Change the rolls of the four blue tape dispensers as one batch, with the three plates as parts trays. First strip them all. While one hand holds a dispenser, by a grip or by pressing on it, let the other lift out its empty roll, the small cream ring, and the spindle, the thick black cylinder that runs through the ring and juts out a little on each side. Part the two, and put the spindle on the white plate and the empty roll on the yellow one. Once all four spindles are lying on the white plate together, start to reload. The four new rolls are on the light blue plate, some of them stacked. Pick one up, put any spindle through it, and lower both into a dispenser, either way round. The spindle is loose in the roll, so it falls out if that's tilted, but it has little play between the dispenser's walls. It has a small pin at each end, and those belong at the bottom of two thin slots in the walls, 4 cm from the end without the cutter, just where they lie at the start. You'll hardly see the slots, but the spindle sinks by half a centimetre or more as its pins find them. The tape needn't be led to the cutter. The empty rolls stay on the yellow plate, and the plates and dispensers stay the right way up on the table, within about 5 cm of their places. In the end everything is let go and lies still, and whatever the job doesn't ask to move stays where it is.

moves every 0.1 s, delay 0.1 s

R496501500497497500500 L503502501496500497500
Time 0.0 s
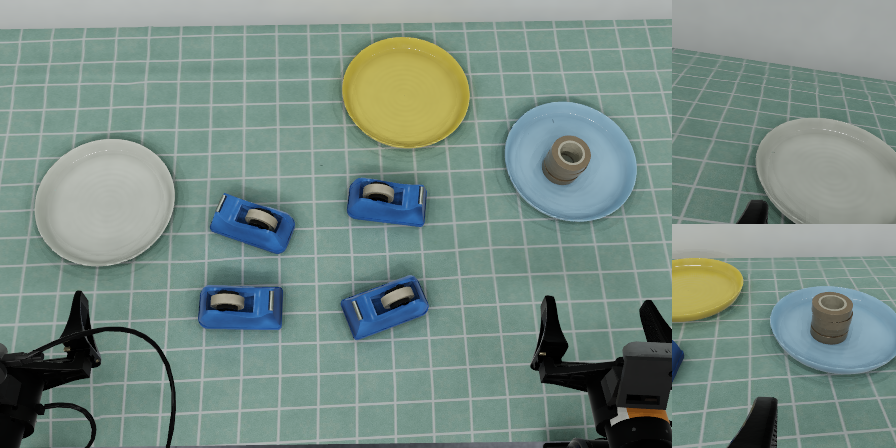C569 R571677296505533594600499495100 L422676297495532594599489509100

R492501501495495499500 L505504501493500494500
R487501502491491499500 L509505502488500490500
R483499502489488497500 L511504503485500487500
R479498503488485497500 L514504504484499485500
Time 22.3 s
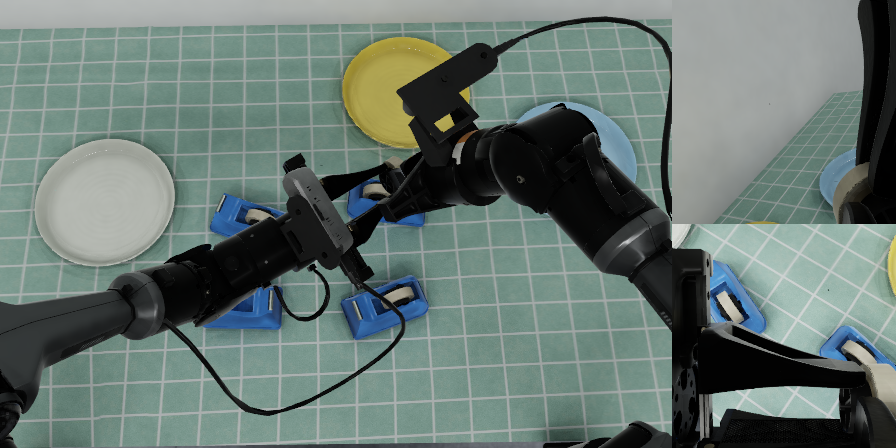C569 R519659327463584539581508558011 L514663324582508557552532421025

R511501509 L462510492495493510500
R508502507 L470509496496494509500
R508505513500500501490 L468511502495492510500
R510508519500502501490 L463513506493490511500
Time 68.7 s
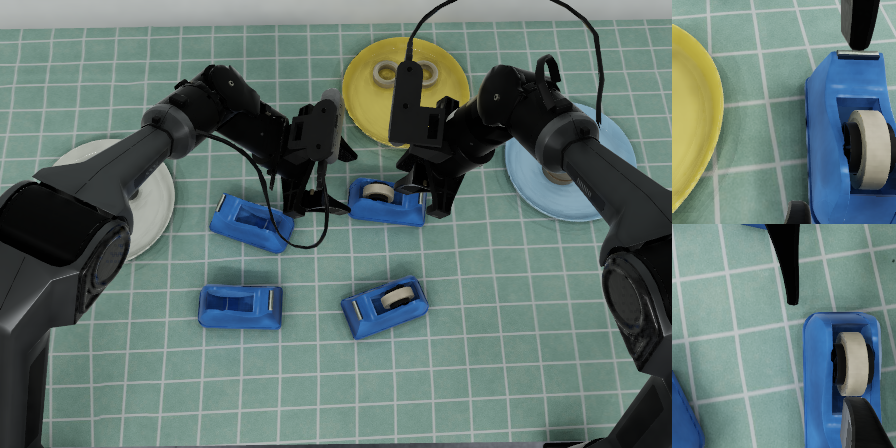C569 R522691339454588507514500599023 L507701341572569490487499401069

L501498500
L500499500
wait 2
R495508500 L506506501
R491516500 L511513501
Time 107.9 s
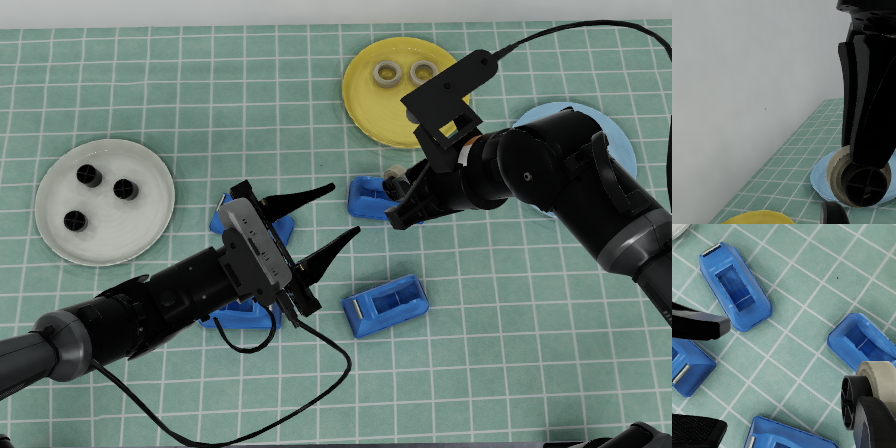C569 R519661324461585535578510561011 L504659317584505555551532420043

R496493505503503502490 L507512507498499504500
R496493505503503502490 L506512506498499504500
R496495504503502502490 L503512505498499504500
R496496503503501501490 L501512503498499503500
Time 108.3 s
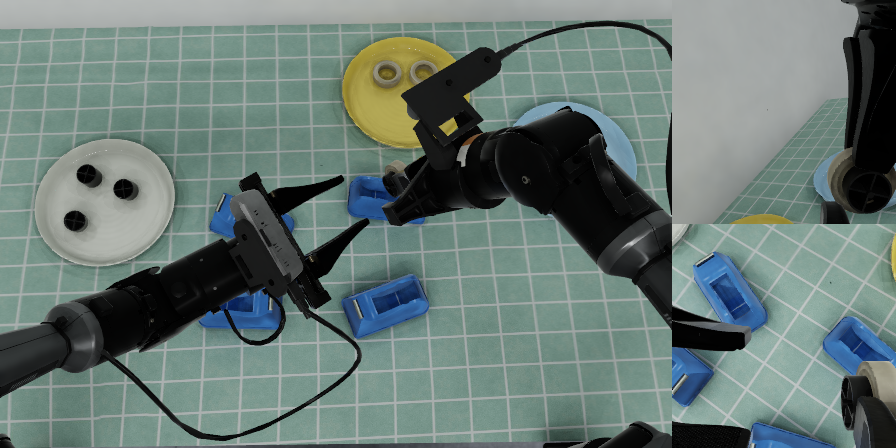C569 R519660325462585538581510558011 L506659318583506555551532420043

R496497503 L501512502498499503500
R496497503 L500512502498499503500
R497497503 L500512501498500503500
R498498502 L500511501498500503500
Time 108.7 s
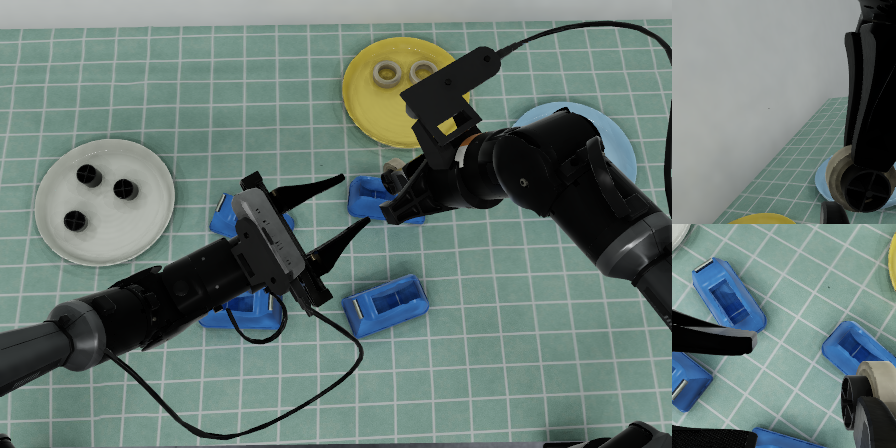C569 R518659325462584539581509558011 L506659319583506555551531420043

R499499501 L500509501498500503500
L500507501
L500504500
hold
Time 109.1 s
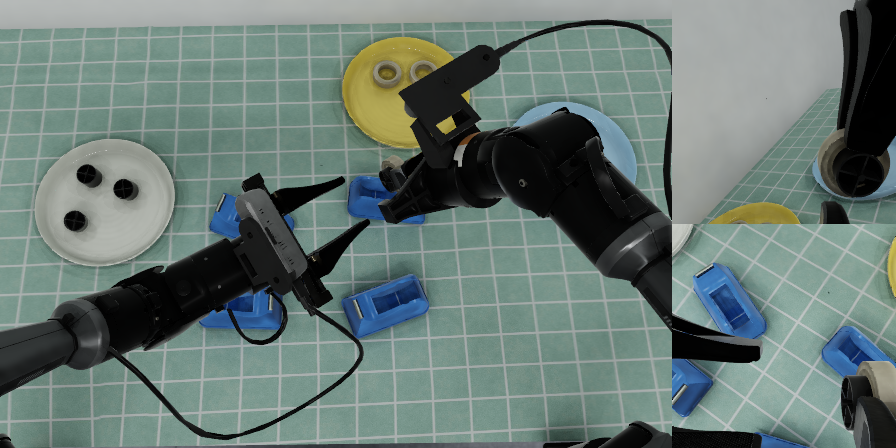C569 R518659326462583540581509559011 L506662319583509555551531420043

hold
hold
hold
hold
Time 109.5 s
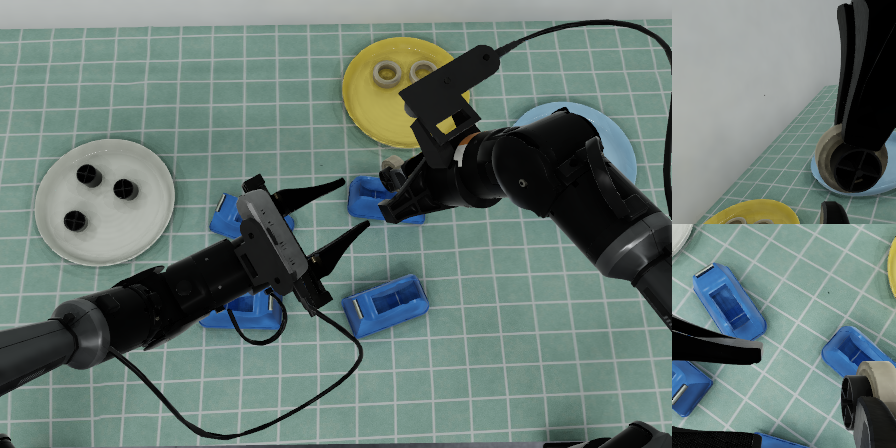C569 R518659326462583540581509559011 L506662319583510555550531419043

L508500506501499499500
L515502512
L521502516502499498500
L523502517502498498500
L520500513502498498500
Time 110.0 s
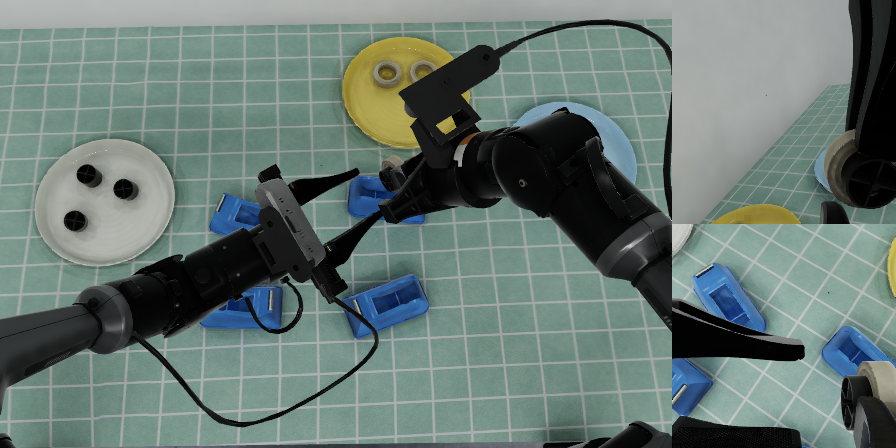C569 R518659326462583540581509559011 L512664324582509556551532420043

L516499510
L511498506501499499490
L507499504500499499490
L504500502500499499495
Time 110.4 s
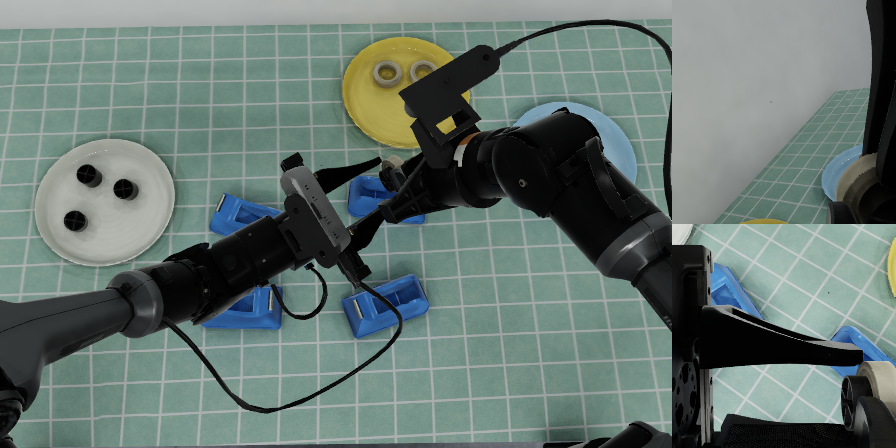C569 R518659326462583540581509559011 L516663327582507557552532421034

hold
L501500500500500500495
L501499499501500500495
hold
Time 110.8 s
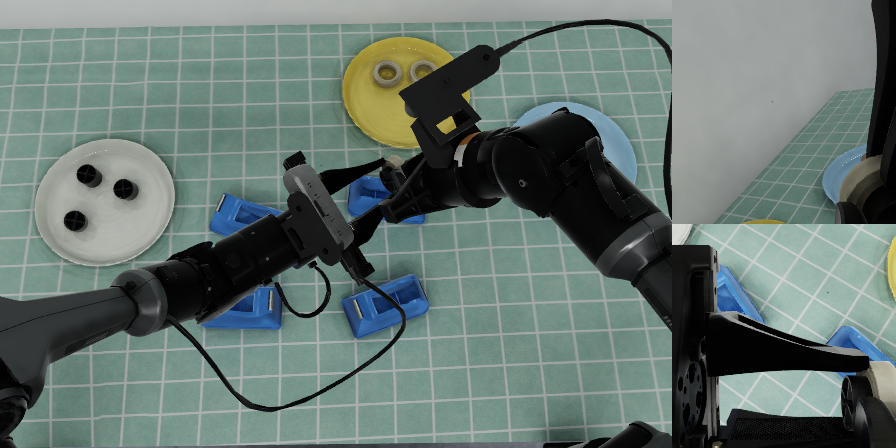C569 R518659326462583540581509559011 L516664327581507557553531421029

hold
hold
hold
L501500499500500500493
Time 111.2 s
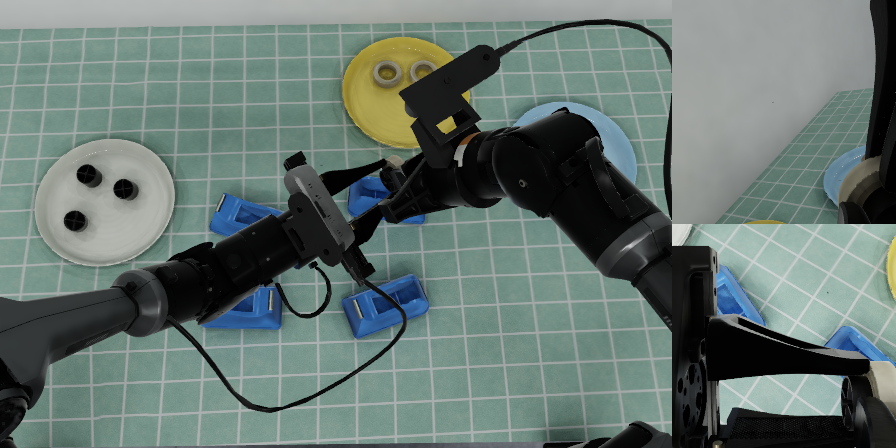C569 R518659326462583540581509559011 L516663327581507558553532421029

L500500500500500500493
hold
hold
hold
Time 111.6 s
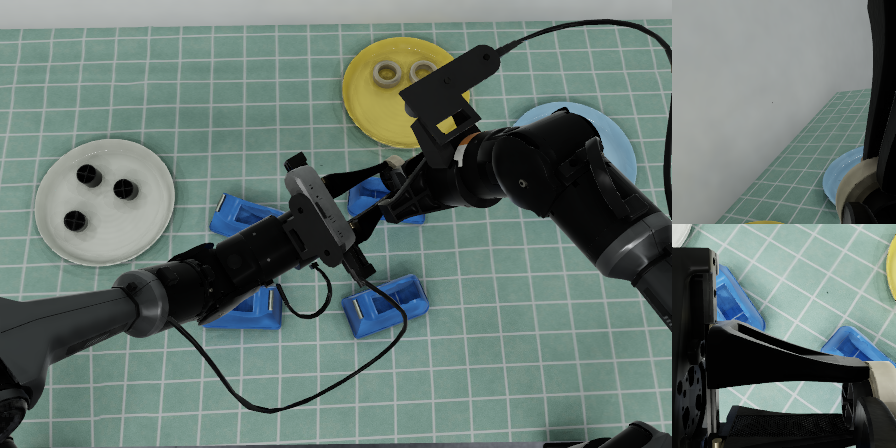C569 R518659326462583540581509559011 L517663327581507558553532421025

hold
R503501502 L491500495
R507501505 L483499490
R511502509 L470504488498497505500
R514502511 L461510489496494509500
R511502509499501500490 L468511493496494509500
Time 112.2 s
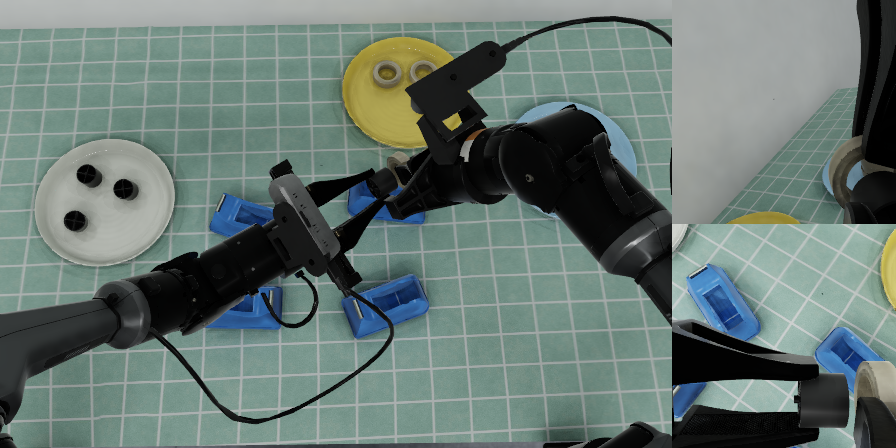C569 R521658328461583541581509558011 L510663323580510559553533422024

R509507515499502500490 L466514497494492511500
R510513522499503499490 L461515500493490513500
R509514522499503499490 L463515501494491512500
R507516526500504499490 L460517502493490512500
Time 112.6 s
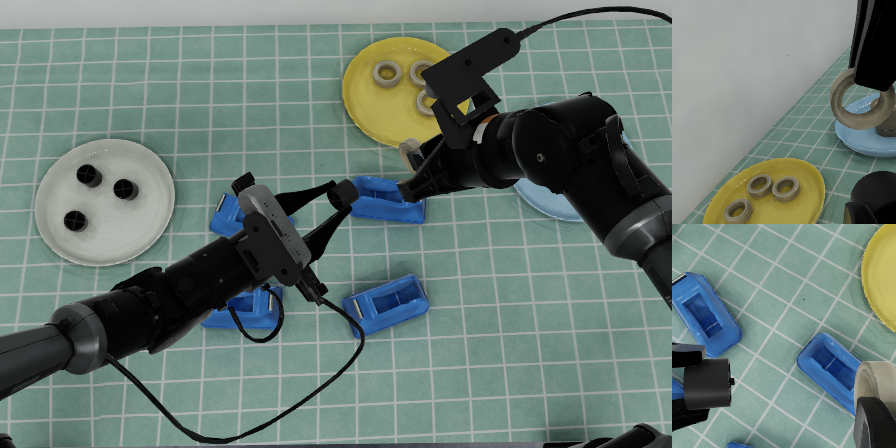C569 R524661334463583542583508556011 L498667323571525565556535425024

R505517529501504499490 L457518502492489512500
R504516527501504499490 L461516502492490511500
R503518528501504499490 L460517502491490511500
R502520530501505499490 L458518502490489511500
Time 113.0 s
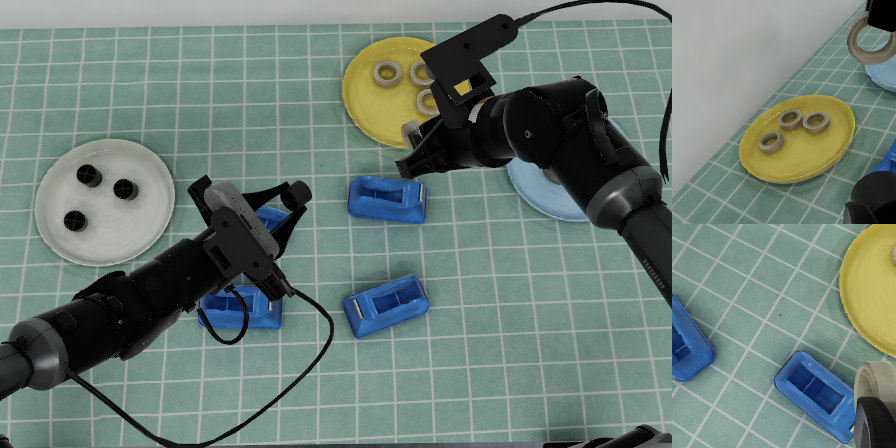C569 R524665341465583544585508553011 L488671324562536570560536428024

R502518527501504499490 L463516501491490510500
R501519529501505498490 L461518501490490510500
R500521531501505498490 L458518502489489510500
R501518526501505499490 L465516501490490508500
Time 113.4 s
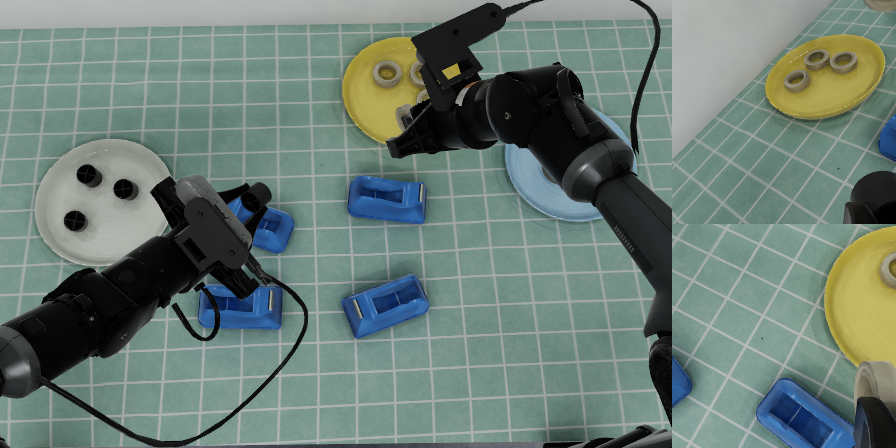C569 R523672351468582547587506549011 L474676325547550572565535433024

R499521526501505499490 L464517500489490508500
R498524529501505499490 L461517501487488508500
R498520524500504498490 L468513501490491506500
R497522525500505498490 L467512502488490506500
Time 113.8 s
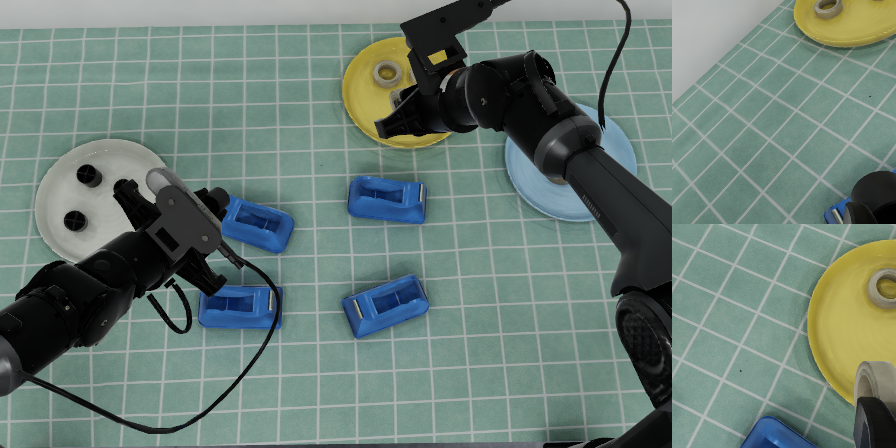C569 R521677358471582549589505545011 L463681326535562570569533436024

R496525528501505498490 L465512503487488506500
R498520521501504499490 L473509502490491504500
R497524521501504499490 L472511502488490503500
R495527524501505499490 L468514503485489504500
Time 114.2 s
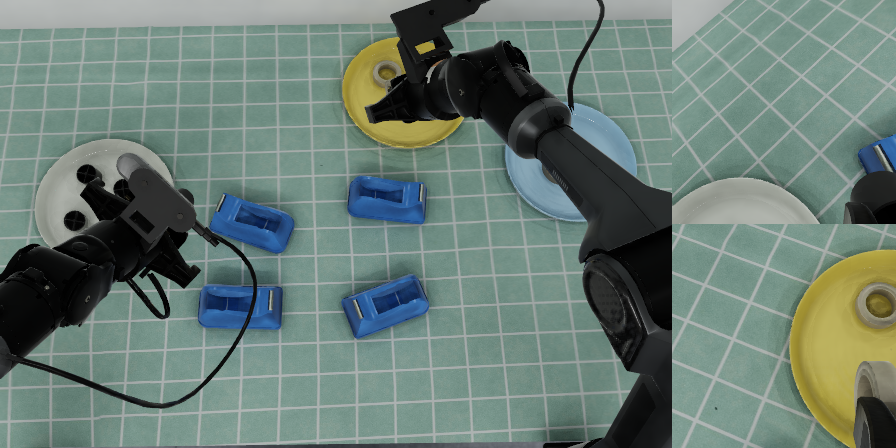C569 R521684365474582551591503541011 L454683327525571566575529440024

R494535525501506498490 L463518503482488504500
R495540522501506498490 L462520502480487503500
R497529514500504498490 L463521501480487502500
R499516507 L466520501480488501500
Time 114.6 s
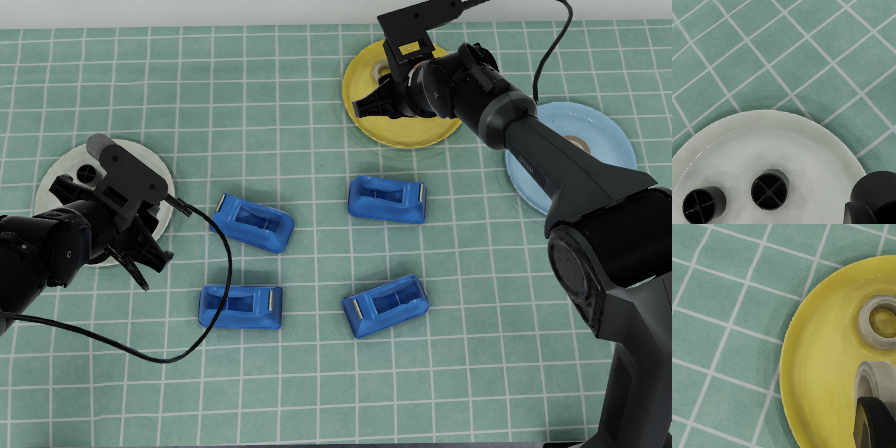C569 R519695372479582553594501535011 L442689329513583554582521447024

R500505503 L477514499485492500500
R500502502 L481513498486494499500
R501503501 L483514498487494498500
R501503501 L483514498487494498500
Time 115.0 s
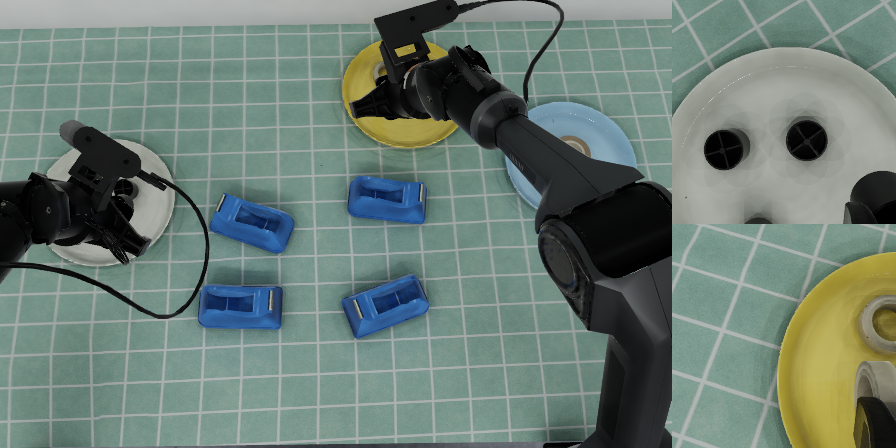C569 R519695373480582553594501534011 L434693330509591541587513452024

R501503501 L488510498490495498500
R501503500 L491510497491497498500
L493510497491498498500
L494510497491498498500
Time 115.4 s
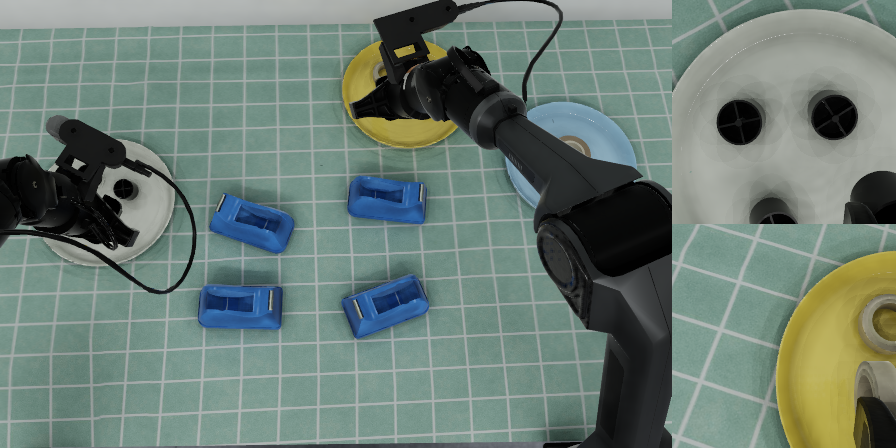C569 R519696373480582553594501534011 L431697330509594533589507456024

L495509497492498498500
L495509496492498498500
L495509496492498498500
L496508496493498498500
